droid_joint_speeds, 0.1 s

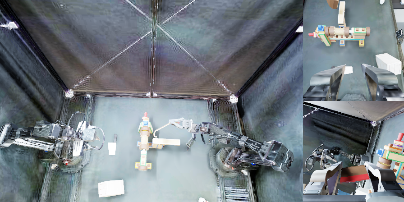R joints -38 -25 56 -49 -39 -64, 144 -114 268, 15 99 -7, 24 -10 -97, 48. L joints -2 -48 24 2 77 -2, 1 254 332, 1 -59 -81, -100 0 -1, 29. Camera -220 6 1246, 44 0 -90, 3 -100 2

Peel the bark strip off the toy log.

[-0.27, 0.04, 0.04, -0.10, -0.15, 1.14, 0.92, 0.00, 0.00, 0.00, 0.00, 0.00, 0.00, 0.51]
